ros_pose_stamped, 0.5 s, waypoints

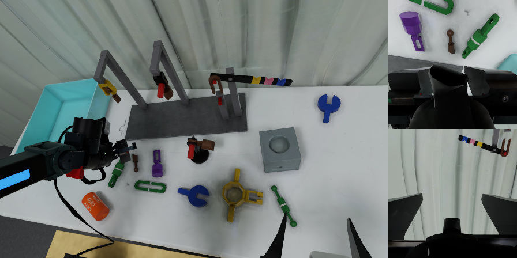R 249 -247 264, 100 3 -5, -3 100 0, 85. L 389 254 98, 43 12 -90, -34 94 -3, 42. Camera 165 -189 705, 45 32 -84, 20 -95 -26
right_pose: {position: {x: 0.2486, y: -0.2472, z: 0.2644}, orientation: {x: -0.012, y: 0.726, z: 0.013, w: 0.687}}
right_gripper: {position: 0.0850}
left_pose: {position: {x: 0.3890, y: 0.2538, z: 0.0982}, orientation: {x: -0.174, y: 0.958, z: 0.024, w: 0.227}}
left_gripper: {position: 0.0424}

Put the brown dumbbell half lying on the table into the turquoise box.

left_pose: {position: {x: 0.4065, y: 0.2516, z: 0.0679}, orientation: {x: -0.200, y: 0.970, z: 0.026, w: 0.132}}
left_gripper: {position: 0.0418}
